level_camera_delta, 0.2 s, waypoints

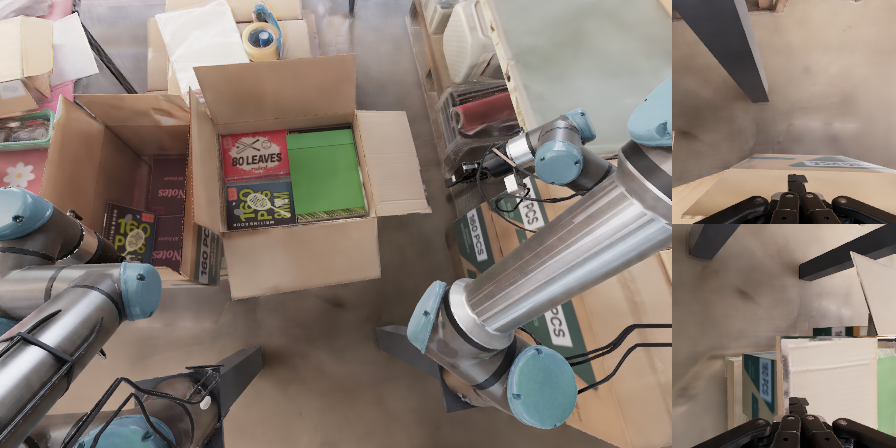R 377 816 341, -58 81 -9, -80 -59 -11, 0. L -393 748 75, 0 99 -16, -100 0 -5, 0. Camera 1156, 8 96 26, 100 -8 0

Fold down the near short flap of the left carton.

R498520500499500504501 L499507524501500500500
